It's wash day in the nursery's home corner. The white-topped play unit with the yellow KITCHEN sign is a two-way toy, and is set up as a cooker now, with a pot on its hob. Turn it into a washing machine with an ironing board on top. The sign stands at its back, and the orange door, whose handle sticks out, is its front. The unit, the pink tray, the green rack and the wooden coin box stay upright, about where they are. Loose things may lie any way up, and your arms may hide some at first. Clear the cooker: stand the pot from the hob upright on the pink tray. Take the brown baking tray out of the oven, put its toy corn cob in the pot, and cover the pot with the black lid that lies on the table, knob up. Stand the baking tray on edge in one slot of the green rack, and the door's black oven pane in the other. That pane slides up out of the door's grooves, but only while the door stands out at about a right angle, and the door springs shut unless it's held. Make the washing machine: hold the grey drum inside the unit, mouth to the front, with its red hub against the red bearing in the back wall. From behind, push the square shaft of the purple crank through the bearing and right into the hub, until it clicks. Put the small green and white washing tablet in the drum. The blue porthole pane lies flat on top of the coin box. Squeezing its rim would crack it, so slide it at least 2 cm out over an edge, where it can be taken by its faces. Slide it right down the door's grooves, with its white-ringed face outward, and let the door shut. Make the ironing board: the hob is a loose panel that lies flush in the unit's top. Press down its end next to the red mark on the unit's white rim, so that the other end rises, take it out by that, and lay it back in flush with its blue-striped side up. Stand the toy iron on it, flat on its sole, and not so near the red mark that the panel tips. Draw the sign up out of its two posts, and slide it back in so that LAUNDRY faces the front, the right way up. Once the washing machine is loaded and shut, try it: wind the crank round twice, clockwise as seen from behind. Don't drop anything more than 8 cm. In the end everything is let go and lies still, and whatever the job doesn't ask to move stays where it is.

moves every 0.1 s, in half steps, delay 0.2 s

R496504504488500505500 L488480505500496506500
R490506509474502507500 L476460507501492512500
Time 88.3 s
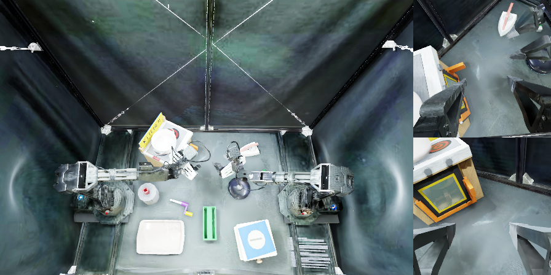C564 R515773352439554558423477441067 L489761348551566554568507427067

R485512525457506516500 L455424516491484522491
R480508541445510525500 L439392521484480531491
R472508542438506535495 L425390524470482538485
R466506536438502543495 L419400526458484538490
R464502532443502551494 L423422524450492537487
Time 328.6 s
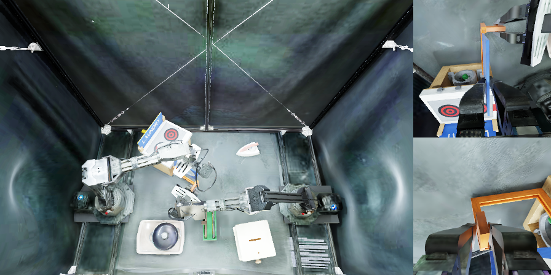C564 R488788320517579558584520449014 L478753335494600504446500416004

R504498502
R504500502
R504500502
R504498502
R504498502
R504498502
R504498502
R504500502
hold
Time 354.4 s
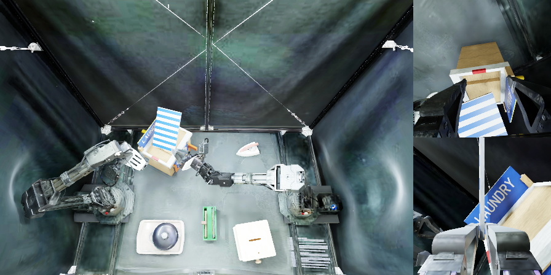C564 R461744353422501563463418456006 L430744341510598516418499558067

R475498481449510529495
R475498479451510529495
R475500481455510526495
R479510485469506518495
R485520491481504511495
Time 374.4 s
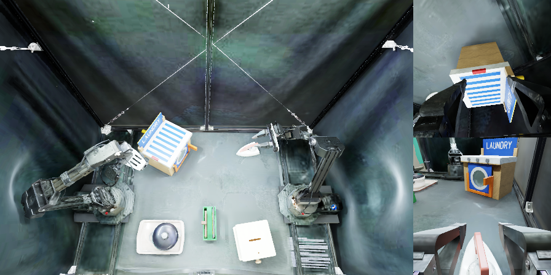C564 R563781379403519486514502401040 L430744341510598516418499558067

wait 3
R500520498
R500534498
R500534500
R500528500
R500526502
R500524502
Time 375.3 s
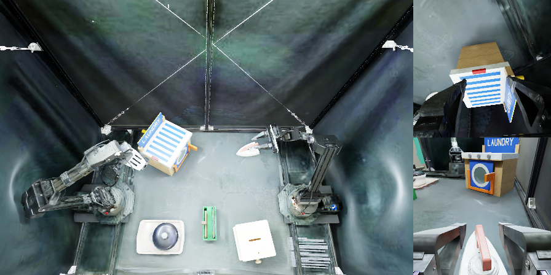C564 R563786378403518486515501401040 L430744341510598516418499558067

R500520502
R500514502
R500514504
R500516504
R500518502
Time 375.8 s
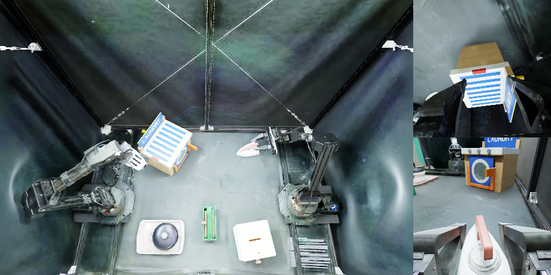C564 R563790378403518486515501401040 L430744341510598516418499558067

R500510502
R500504502
hold
hold
hold
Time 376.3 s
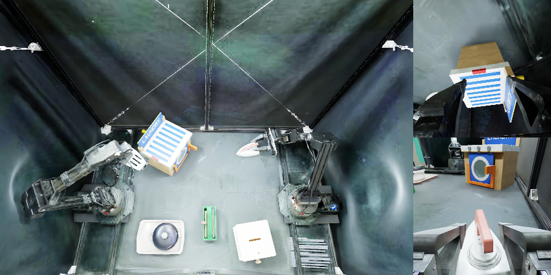C564 R563792378403518486515501401040 L430744341510598516418499558067

R500502500500500500460
R500500500500500500460
R500500500500500500474
R500500502500500500492
R500500500500500500491
R500500500500500500491
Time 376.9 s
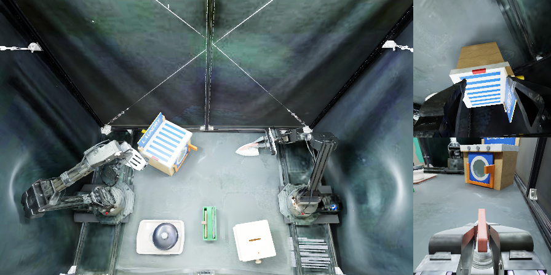C564 R563792378403518486514501401010 L430744341510598516418499558067

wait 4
R500470500 L492492504501484490500
R500440500 L486484507501468480500
R500416500 L477474513500442464500
R498406496 L469474520498424454500
R463402490 L467474524493414450500
R427398486502498500491 L469478526491412450500
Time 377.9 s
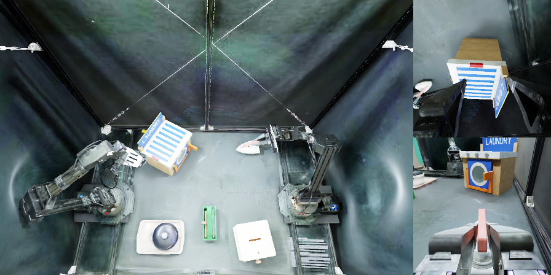C564 R563782379403519486514501401010 L427739342523595521406516531067

R393400480502494500491 L471484528489412448500
R377402480502492502491 L473486527487412449500
R373402487504494502491 L474488529485412447495
R371404491506496504491 L476490529483414447495
R367406491506498504491 L478496531481414445494
